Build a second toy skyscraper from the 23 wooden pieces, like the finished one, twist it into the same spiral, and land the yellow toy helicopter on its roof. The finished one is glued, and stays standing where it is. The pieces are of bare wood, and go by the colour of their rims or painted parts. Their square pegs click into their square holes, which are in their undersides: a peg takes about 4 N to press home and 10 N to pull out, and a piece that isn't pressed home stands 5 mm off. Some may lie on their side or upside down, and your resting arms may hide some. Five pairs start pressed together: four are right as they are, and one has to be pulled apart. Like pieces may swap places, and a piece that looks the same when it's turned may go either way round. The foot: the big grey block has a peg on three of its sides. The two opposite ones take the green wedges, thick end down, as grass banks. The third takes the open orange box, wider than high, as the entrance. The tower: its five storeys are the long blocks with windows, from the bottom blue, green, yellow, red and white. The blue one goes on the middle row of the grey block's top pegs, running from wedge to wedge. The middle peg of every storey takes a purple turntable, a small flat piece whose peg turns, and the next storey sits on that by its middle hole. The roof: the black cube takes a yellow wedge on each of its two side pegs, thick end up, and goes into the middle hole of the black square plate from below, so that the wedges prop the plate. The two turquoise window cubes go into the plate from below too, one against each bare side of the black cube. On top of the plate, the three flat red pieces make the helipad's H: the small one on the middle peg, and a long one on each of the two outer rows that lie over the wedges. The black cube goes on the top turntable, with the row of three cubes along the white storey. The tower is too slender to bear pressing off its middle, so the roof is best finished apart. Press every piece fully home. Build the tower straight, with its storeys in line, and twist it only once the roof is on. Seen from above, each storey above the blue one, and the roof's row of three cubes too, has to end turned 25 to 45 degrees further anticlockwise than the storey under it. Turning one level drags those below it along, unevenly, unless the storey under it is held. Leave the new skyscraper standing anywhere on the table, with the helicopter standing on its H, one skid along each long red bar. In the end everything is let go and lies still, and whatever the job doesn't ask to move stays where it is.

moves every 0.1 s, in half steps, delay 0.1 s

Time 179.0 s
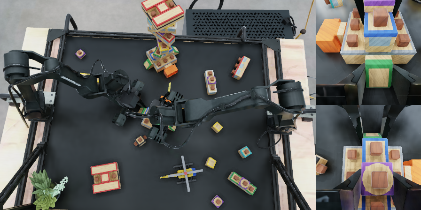C574 R496729306454586522544500590031 L484738311574558466458501409031

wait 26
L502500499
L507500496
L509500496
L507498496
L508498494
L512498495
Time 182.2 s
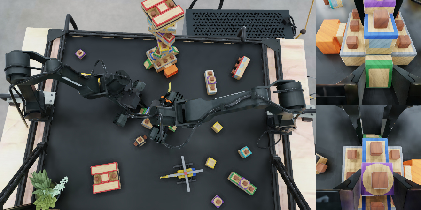C574 R496729306454586522543500590031 L485738311574558466458500409031

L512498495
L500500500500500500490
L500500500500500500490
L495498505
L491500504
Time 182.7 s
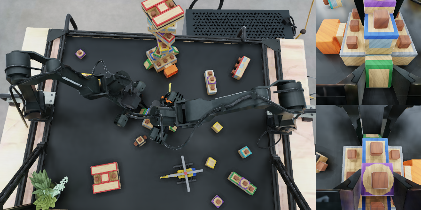C574 R496729305455586522543500590031 L485738310574558466458500409031

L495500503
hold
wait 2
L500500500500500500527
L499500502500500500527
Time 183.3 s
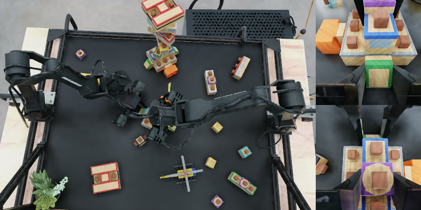C574 R496729306454586522543500590031 L485738311574558466458500409032

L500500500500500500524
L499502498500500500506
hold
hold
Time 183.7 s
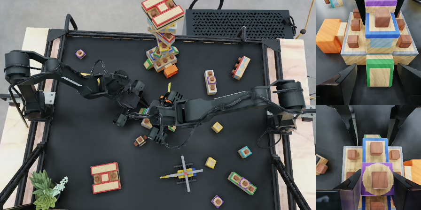C574 R496729306454586522543500590031 L485738311574558466458500409056

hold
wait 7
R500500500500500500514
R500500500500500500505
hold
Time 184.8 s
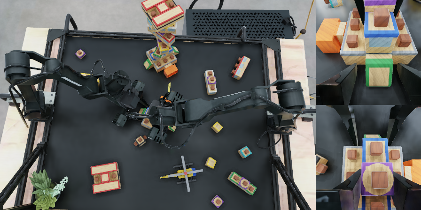C574 R496730306454586522543500590035 L484738311574558466458500409056

hold
hold
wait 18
R507490498
R512480495
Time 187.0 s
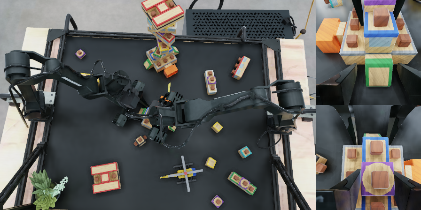C574 R496730306454586522543500590036 L484738311574558466458500409056

R514476493
R515476491
R512480495
R514480495
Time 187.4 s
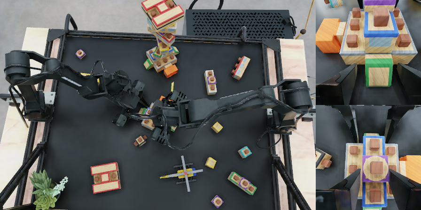C574 R498725304454586522543500590036 L484738311574558466458500409056

R514478495
R514476493
R515478491
R512482495
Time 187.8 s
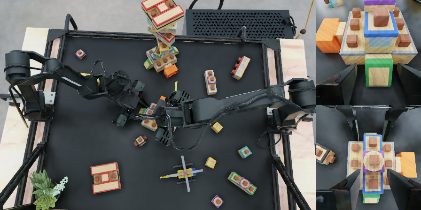C574 R501720303454586522543500590036 L484738311574558466458500409056

R506490500
hold
hold
hold
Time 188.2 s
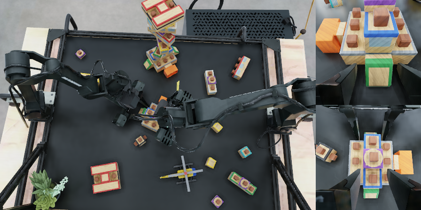C574 R502718303454586522543500590036 L484738311574558466458500409056

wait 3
R506502485499500498500
R528506449495500495500
R560512406490500491500
R592520377487500488500
R617522369488500484500
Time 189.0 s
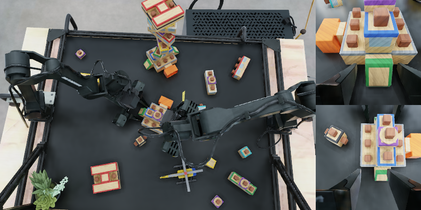C574 R510720290458589518543502590036 L484738311574558466458500409056

R632522381492502483500
R635520403496504484500
R624518429499502489500
R599512453500502492500
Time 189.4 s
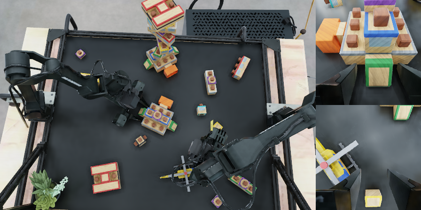C574 R535723268467593515544501590036 L484738311574558466458500409056

R564508477
R526504494
R504502499
hold
